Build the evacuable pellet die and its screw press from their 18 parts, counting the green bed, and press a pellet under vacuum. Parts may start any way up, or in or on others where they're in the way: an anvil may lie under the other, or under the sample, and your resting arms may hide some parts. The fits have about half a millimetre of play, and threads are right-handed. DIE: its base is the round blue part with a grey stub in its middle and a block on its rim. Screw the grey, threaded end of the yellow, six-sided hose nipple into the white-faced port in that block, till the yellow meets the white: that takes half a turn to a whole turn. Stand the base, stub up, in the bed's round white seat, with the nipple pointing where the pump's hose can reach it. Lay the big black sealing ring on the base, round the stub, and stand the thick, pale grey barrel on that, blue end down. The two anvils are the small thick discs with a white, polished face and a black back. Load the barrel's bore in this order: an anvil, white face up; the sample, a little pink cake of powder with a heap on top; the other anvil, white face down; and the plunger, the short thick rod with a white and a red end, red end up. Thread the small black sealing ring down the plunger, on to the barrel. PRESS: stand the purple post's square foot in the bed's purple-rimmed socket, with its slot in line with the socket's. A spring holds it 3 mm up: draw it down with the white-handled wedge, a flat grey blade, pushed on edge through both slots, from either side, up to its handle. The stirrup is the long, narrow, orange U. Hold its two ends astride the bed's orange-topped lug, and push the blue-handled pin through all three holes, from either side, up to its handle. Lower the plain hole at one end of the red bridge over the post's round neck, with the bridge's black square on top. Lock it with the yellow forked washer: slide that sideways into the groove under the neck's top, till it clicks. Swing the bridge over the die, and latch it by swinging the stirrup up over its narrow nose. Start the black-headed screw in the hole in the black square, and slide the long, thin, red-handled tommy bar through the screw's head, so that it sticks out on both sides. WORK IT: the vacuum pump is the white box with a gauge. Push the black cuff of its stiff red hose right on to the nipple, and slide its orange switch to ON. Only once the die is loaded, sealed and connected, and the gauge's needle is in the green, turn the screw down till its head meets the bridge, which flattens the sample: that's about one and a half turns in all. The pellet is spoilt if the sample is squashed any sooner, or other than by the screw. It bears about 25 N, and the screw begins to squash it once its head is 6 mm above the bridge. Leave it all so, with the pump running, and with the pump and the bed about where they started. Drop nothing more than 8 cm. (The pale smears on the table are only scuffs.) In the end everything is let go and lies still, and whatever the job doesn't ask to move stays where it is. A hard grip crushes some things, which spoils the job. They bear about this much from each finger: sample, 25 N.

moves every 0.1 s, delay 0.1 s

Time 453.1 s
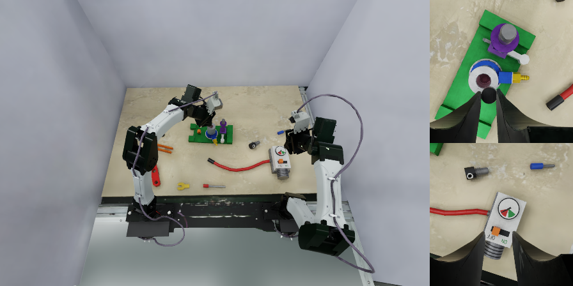C561 R573688355476570567594499535031 L491708396566572523534498406019

L507498513505499498490
L506497512505499498490
L506497511505499498490
L506497511505499498490
L506497510504499498490
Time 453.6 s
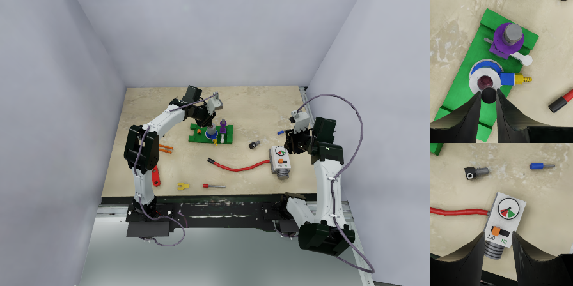C561 R573688355476570567594499535031 L492710397566572523535499406019

L506499509504500498490
L506498509504500498490
L506496509504500498490
L506494509505500497490
L506493509505500497490
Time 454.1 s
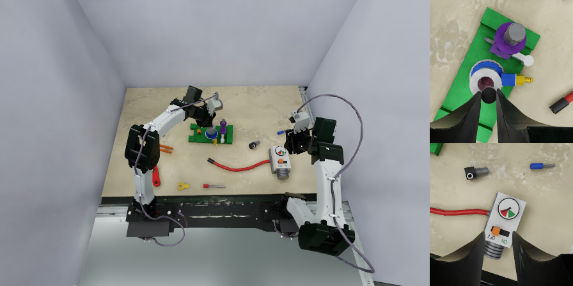C561 R573688355476570567594499535031 L492711397565572523535498406019

L506493509505500497490
L505493508504500498490
L505494508504500498490
L505493507504500498490
L505493507504500498490
L505493508504500498490
L505493508504500498490
L505493508504500498490
L505493508504500498490
L505493508504500498490
L505493507504500498490
L505493507504500498490
L504493506504500498490
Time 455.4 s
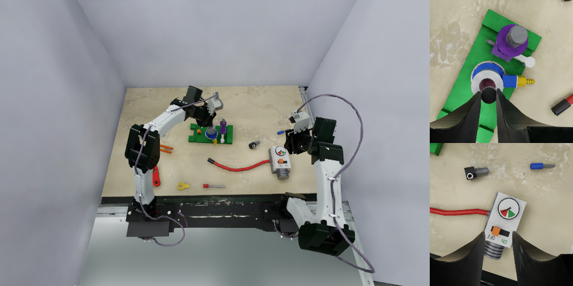C561 R573688355476570567594499535031 L492711398566571524535499406019

L503494504503499498490
L503495504503499498490
L502496503
L502497501
L501497500
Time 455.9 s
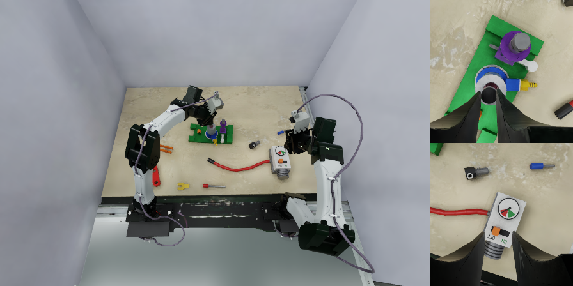C561 R573688355476570567594499535031 L493710400567570526535501406019

L501498499
L500498499
L500498499
L500501499499500500490
L501504499
L501505499
L501507499498500500490
L501506499
L502506499
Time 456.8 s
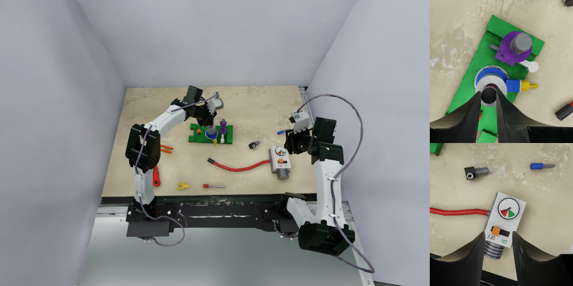C561 R573688355476570567594499535031 L493712400566571525535500406019

L502503499
L502501499
hold
hold
hold
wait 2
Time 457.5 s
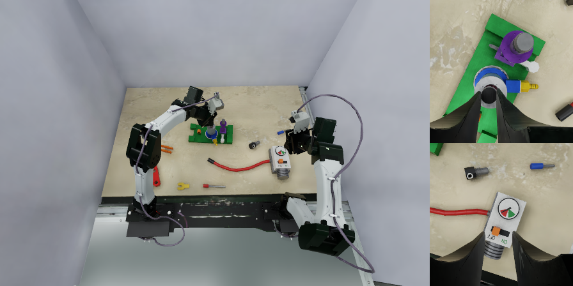C561 R573688355476570567594499535031 L493712400566571525535500406019

hold
L499501499
L499502498
L499502498
L499502498
L499502498
L499502498
L499502498
L499502498
L499501498
L499501499
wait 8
L499501498
L499501498
L499501498
hold
